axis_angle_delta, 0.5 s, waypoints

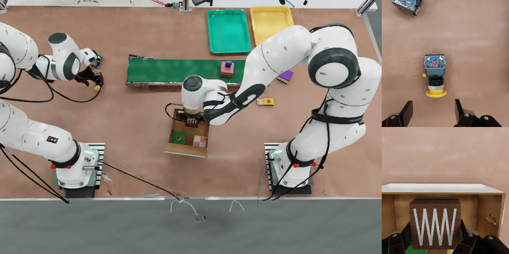R 168 -36 80, -3 -1 -100, -13 -99 2, 67. L 382 488 75, 0 -1 -100, -1 -100 1, 64. Camera -224 -12 1124, 33 -2 -95, -1 -100 1

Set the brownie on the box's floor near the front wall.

right position: 0.3 0.8 -0.4; rotation: 0.28 -0.80 -0.53 1.9; gripper: 5.2
left position: 0.0 0.0 0.0; rotation: 0.05 0.64 0.76 0.1; gripper: 6.5
